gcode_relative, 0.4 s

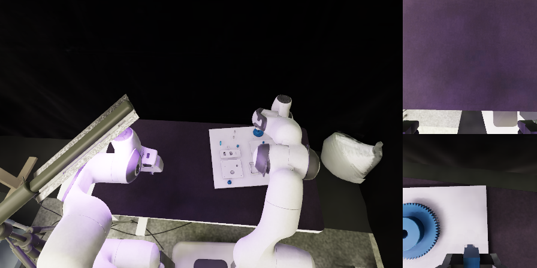R 713 -410 54, 3 0 -100, 5 -100 0, 11. L 328 243 305, 0 1 -100, -5 -100 -1, 78. Camera -102 -42 1215, 56 3 -83, 2 -100 -3

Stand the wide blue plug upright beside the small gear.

T1 G91 G1 X-0.1 Y0.1 Z-0.7 A-0.1 B0.2 C-0.1 S0.0
